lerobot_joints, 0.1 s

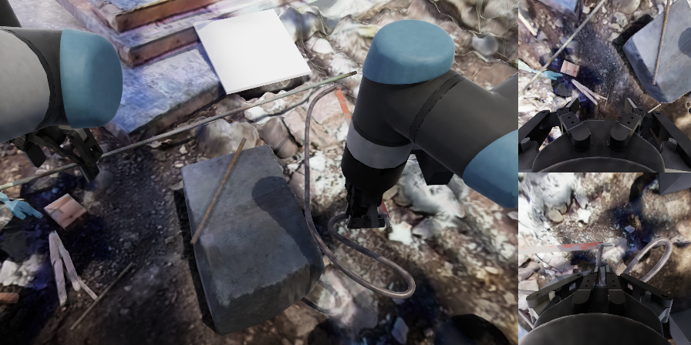R joints -159 -98 135 -132 -94 124, 307 -106 197, 10 -3 -99, -97 23 -11, 10. L joints -204 -92 119 -122 -92 12, 466 287 257, 6 -6 -100, -59 -81 1, 85. Camera -18 139 682, 67 -20 -72, -29 -96 0
{"right_j1.pos": -159.0, "right_j2.pos": -97.9, "right_j3.pos": 134.9, "right_j4.pos": -131.7, "right_j5.pos": -93.9, "right_j6.pos": 124.1, "right_grip.pos": 12, "left_j1.pos": -203.6, "left_j2.pos": -92.2, "left_j3.pos": 119.3, "left_j4.pos": -121.9, "left_j5.pos": -91.6, "left_j6.pos": 12.5, "left_grip.pos": 99}

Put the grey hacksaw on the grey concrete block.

{"right_j1.pos": -148.8, "right_j2.pos": -88.3, "right_j3.pos": 125.4, "right_j4.pos": -129.7, "right_j5.pos": -95.3, "right_j6.pos": 143.7, "right_grip.pos": 1, "left_j1.pos": -203.6, "left_j2.pos": -92.2, "left_j3.pos": 119.3, "left_j4.pos": -121.9, "left_j5.pos": -91.6, "left_j6.pos": 12.5, "left_grip.pos": 100}
